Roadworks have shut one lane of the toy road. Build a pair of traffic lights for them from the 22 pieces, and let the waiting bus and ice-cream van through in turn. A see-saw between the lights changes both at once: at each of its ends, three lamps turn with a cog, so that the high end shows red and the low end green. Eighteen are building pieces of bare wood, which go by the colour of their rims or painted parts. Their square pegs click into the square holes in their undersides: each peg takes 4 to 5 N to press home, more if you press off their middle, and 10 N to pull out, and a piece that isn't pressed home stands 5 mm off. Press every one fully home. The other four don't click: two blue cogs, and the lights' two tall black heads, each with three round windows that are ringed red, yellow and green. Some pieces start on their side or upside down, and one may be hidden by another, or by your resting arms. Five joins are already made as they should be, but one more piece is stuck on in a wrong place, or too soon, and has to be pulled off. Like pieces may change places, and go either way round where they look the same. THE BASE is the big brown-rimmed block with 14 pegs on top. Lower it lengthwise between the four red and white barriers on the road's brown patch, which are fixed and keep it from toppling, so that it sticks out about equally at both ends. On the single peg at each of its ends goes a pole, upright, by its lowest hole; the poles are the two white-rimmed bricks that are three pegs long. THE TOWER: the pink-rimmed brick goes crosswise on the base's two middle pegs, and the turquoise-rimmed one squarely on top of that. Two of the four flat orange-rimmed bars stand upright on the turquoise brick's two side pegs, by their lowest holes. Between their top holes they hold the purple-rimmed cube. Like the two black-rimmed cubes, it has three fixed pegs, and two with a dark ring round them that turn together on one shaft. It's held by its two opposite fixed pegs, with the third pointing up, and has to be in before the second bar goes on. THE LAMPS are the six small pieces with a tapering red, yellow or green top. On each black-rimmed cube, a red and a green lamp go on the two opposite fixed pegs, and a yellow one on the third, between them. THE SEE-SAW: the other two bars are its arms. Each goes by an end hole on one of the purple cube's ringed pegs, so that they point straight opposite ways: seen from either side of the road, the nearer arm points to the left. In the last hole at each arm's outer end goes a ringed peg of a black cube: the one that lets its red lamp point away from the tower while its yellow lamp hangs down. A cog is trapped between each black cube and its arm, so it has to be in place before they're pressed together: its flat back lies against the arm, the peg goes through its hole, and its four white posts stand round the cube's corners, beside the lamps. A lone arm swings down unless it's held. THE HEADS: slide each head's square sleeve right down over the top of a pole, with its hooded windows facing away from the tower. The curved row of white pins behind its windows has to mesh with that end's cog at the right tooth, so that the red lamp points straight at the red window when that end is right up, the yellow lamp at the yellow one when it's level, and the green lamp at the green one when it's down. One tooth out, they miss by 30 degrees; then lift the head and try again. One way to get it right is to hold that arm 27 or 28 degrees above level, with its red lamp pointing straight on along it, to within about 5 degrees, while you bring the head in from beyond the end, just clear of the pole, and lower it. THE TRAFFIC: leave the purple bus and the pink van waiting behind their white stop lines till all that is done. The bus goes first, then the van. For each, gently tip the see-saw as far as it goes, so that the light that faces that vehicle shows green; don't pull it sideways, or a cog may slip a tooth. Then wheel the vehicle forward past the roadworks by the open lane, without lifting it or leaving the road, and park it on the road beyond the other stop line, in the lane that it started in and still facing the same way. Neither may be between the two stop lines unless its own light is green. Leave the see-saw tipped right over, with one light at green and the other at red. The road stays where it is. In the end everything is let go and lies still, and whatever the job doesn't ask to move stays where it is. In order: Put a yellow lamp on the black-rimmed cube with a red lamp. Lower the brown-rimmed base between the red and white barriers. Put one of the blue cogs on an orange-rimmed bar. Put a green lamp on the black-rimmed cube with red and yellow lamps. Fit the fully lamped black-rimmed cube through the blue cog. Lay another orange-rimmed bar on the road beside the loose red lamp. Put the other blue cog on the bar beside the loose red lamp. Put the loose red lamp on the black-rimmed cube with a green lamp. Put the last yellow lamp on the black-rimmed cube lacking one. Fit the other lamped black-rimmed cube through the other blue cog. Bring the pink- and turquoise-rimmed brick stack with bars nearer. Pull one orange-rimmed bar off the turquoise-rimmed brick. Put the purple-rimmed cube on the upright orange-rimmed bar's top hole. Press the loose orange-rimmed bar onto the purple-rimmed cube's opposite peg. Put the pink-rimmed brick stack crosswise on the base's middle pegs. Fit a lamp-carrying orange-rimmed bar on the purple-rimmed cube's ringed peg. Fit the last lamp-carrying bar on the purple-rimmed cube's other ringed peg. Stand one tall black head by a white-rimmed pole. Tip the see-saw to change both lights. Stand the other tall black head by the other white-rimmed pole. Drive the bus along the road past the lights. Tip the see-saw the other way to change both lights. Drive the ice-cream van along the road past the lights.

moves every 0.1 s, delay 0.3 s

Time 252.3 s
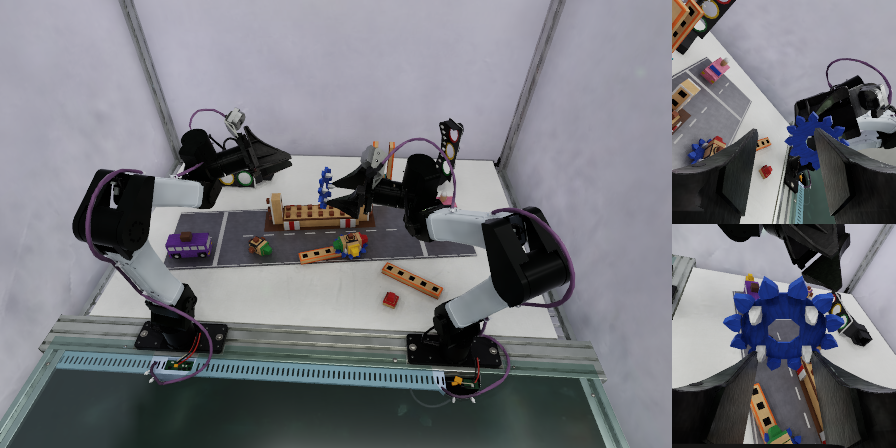C544 R496643425403493523524473593048 L474633448593486533510422438051

R507526528480514486490 L456514531503478520500
R510539526477515483490 L453515525503480521500
R512546523476515481490 L452516521502481522500
R516549517476515479490 L450517515501482523500
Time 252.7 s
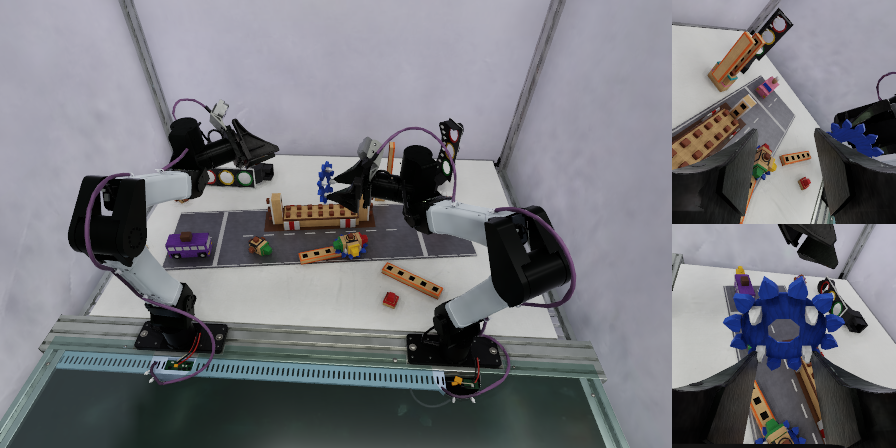C544 R497642430405500531531479593048 L462634461584497554537431438051

R518548512477514479490 L450517511500483524500
R521547506478512478490 L449517504498485525500
R522546501479510477490 L448517499498486525500
R525545496479509476490 L447517493496487526500
